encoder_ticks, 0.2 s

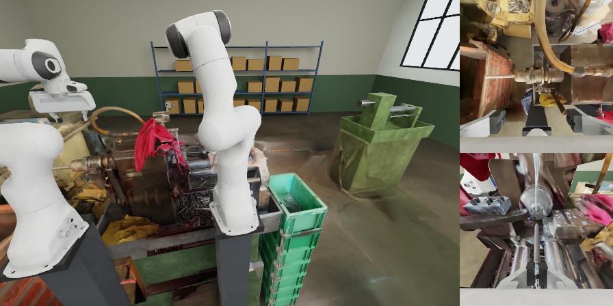R joints 39 24 -41 -146 81 119 -116, 388 -241 75, 0 70 -71, 100 0 -1, 5. L joints 0 -39 0 -159 0 120 45, 326 307 320, -1 0 -100, 0 -100 0, 78. Camera -572 -175 570, 86 -19 -47, -22 -98 0
2495,2317,1579,385,2972,3401,723,5,2046,1606,2045,239,2048,3411,2555,78

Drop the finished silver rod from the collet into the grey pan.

2486,2321,1573,388,2963,3391,717,0,2046,1606,2045,239,2048,3411,2555,78
